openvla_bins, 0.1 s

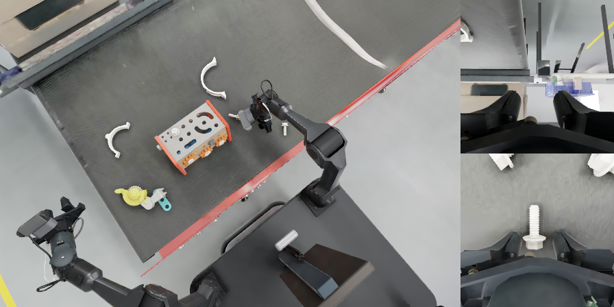R 125 -149 1065, -1 14 99, 37 92 -13, 40. L -552 172 789, -56 -54 63, -77 62 -15, 38. Camera 1021, 1 -23 -97

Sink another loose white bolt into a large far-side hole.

128 128 128 128 128 128 123 128 128 128 128 128 128 117
